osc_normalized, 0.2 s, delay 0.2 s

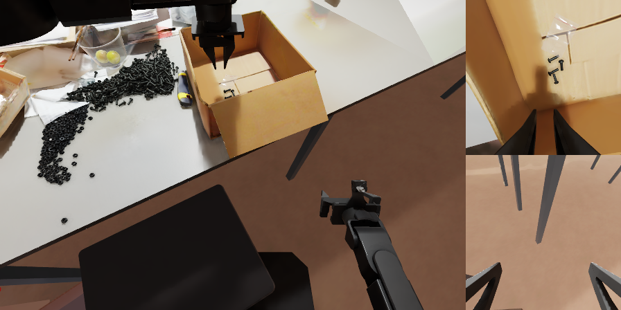R 421 -292 -135, 82 -11 -56, -3 -99 14, 99. L 648 58 139, -1 1 -100, 8 -100 -1, 18. Base. Camera 218 24 455, 50 1 -87, 0 -100 -1

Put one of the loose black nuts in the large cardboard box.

[0.000, 0.000, 0.000, 0.000, 0.000, 0.000, -0.98, -0.080, 0.141, 0.085, -0.006, -0.013, -0.041, 0.32, 0.000, 0.000, 0.000]
